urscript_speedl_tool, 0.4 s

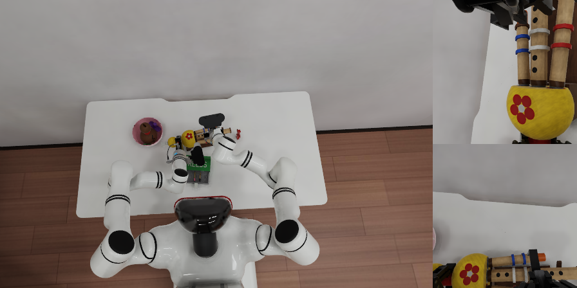R -19 1136 411, -13 87 48, 97 1 24, 13. L -176 1211 393, -12 71 70, 15 71 -69, 30. Camera 1300, 0 95 30, 100 0 0

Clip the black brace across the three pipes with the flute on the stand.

speedl(in_tool([0.007, -0.026, 0.019, -0.02, 0.00, 0.03]), a=5) # right
rq_move(255) # right
speedl(in_tool([0.000, 0.000, 0.000, 0.00, 0.00, 0.00]), a=5) # left
rq_move(255) # left
